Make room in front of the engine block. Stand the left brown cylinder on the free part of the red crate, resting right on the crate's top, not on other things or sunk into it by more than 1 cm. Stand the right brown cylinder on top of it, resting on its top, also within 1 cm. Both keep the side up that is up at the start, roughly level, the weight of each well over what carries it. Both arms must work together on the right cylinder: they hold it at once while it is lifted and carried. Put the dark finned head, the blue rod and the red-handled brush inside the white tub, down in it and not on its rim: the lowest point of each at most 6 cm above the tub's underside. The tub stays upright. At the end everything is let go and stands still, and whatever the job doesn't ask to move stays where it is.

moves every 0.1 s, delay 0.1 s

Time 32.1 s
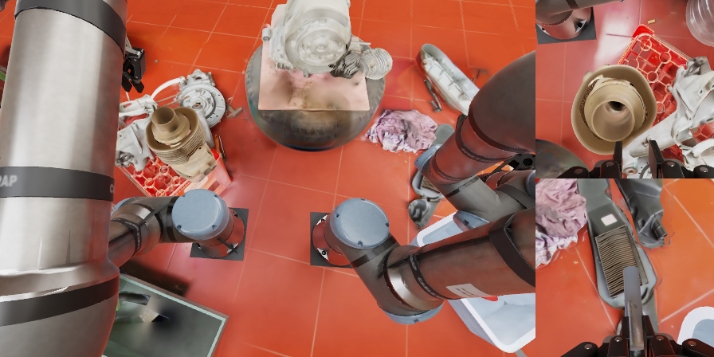C565 R651681318524590537570510430014 L423599352500600500401500517026

R497533387498534507490
R494542398498531507490
R494556420499524505490
R495568438499519504490
R496579459499512503490
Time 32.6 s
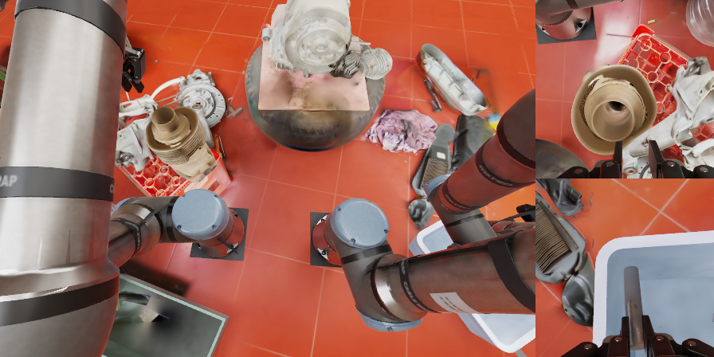C565 R651692286528592526542512410014 L423599352500600500401500517026

R497586475500507502490
R497584486500504501490
R498579493
R498564497
R498551498
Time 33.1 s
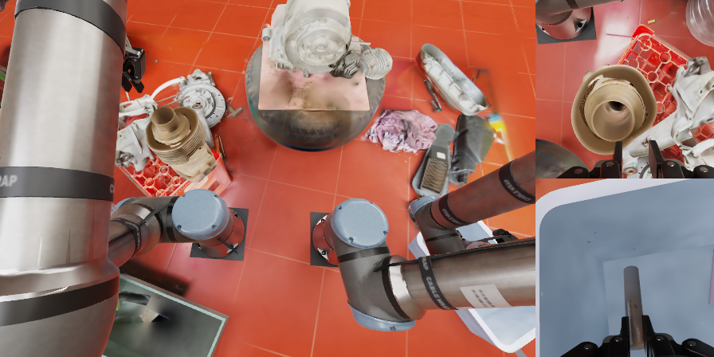C565 R651717278528593523535513407014 L423599352500600500401500517026

R499536499
R499524499
R500514499
R500508499
R500504500
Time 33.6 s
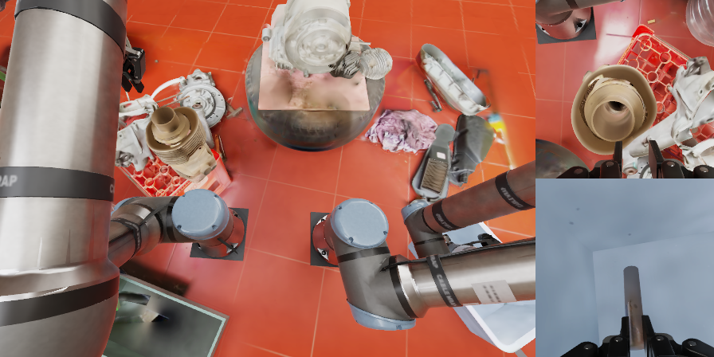C565 R651728278528593523534513407014 L423599352500600500401500517026

hold
hold
hold
hold
hold
R500499500500500500520
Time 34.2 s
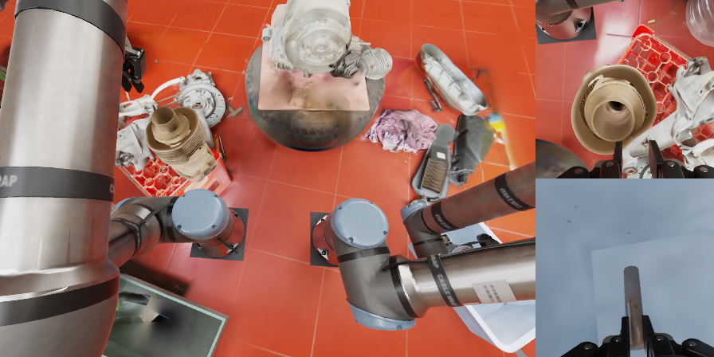C565 R651728278528593523534513407014 L423599352500600500401500517026

R500499500500500500520
R500496500500500500520
R500494500500500500520
R500484500500500500511
R500474500
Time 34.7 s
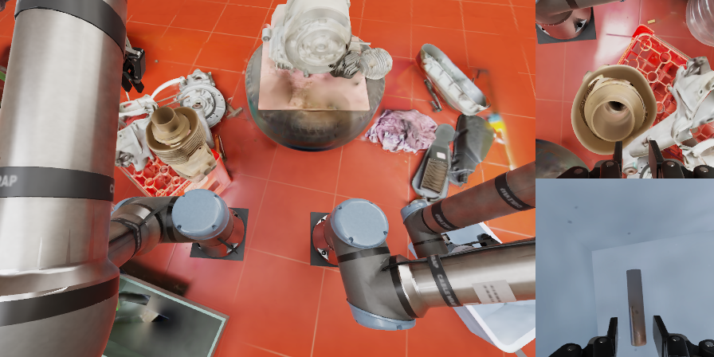C565 R651728278528593523534513407034 L423599352500600500401500517026

R500458500
R500445500
R500433501
R500424503500499500500
R499425514499495499500
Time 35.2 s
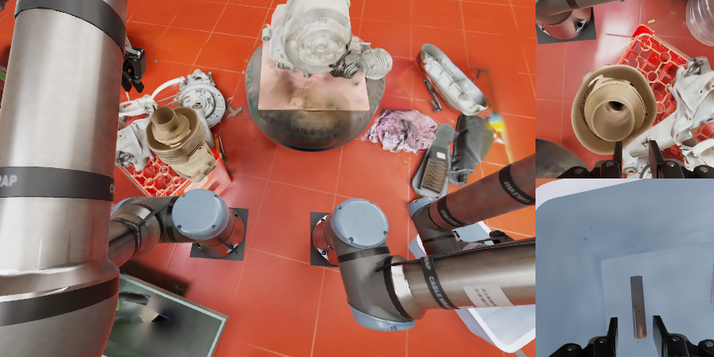C565 R651715278528593523534513407034 L423599352500600500401500517026

R499427525499491498500
R498437545498483496500
R498445562498477495500
R498456582497470494495
R498464596497464493495
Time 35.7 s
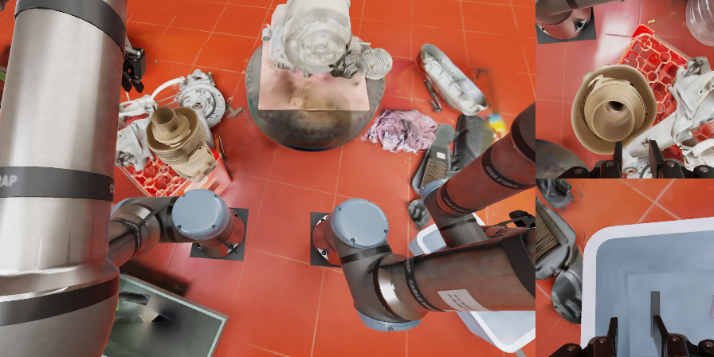C565 R651694288528593525545511412034 L423599352500600500401500517026

R496469606496461492493
R495472612496458491490
R487473614497457490500
R480474614498457490500
R469474611499457490500
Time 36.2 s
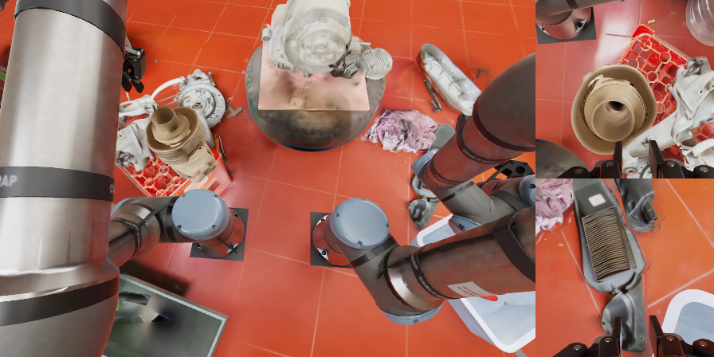C565 R650685319524592533577503437026 L423599352500600500401500517026

R460475609500457490500
R451475606501456490500
R445475605502456490500
R442474604503456491500
R440474604503455491500
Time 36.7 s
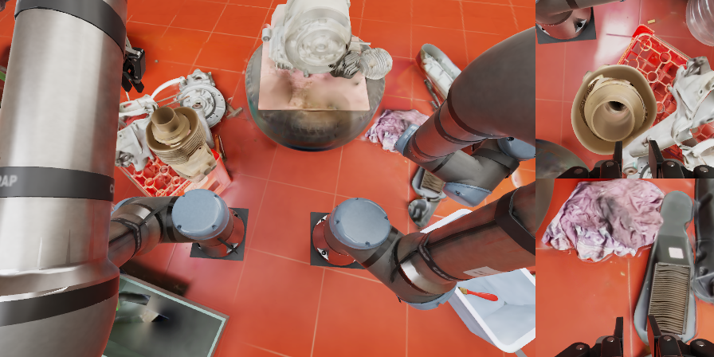C565 R638678352516589542597494477024 L423599352500600500401500517026

R441473604504455491500
R442473605505454491500
R443473606506454491500
R444474606507453492500
R445474606508453493500
